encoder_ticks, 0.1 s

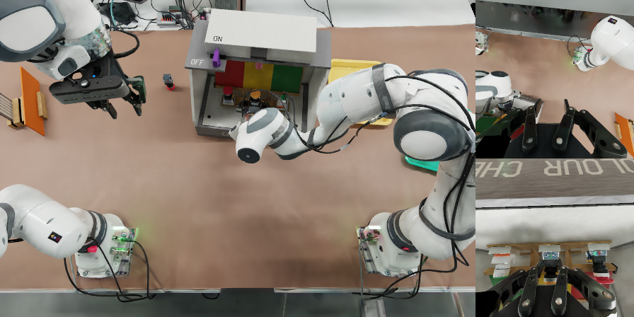R joints 34 33 27 -113 -100 116 -44, 497 -43 136, 88 -10 -47, 12 99 0, 35. L joints -30 -33 -8 -118 -10 79 133, 236 289 492, -18 -2 -98, -15 99 0, 52. Camera -88 16 1042, 35 1 -94, 0 -100 -1
2430,2425,2358,766,908,3363,1549,35,1704,1673,1957,703,1934,2946,3566,52

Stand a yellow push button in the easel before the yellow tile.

2397,2418,2370,775,959,3417,1491,0,1704,1673,1957,703,1934,2946,3566,52
